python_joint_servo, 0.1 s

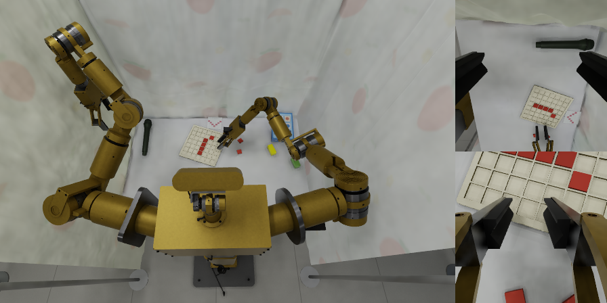R joints -43 85 76 -54 44 91 -59, 465 1 51, -9 54 -84, 99 -2 -12, 35. L joints -35 108 -152 -64 114 134 -40, 404 467 392, 0 3 -100, 100 2 0, 91. Camera -200 -48 1248, 46 0 -89, -1 -100 -1
right.servo_j([-0.743, 1.492, 1.318, -0.948, 0.772, 1.582, -1.034])
right.gripper.move(0.035)
left.servo_j([-0.605, 1.880, -2.653, -1.120, 1.993, 2.340, -0.705])
left.gripper.move(0.091)

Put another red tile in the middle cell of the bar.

right.servo_j([-0.842, 1.455, 1.490, -0.976, 0.801, 1.655, -1.236])
right.gripper.move(0.036)
